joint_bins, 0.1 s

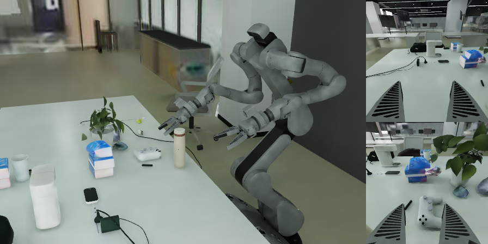R joints -85 -1 2 -147 3 -55 2, 469 -232 165, 84 3 -55, 3 -100 -2, 93. L joints 128 -3 -9 -163 -5 18 -6, 334 266 274, 92 0 -39, 0 -100 -1, 119. Camera 1026 1622 924, -32 -88 -34, -94 34 0

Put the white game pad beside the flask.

140 128 127 135 128 118 127 197 128 128 128 128 128 128 128 252
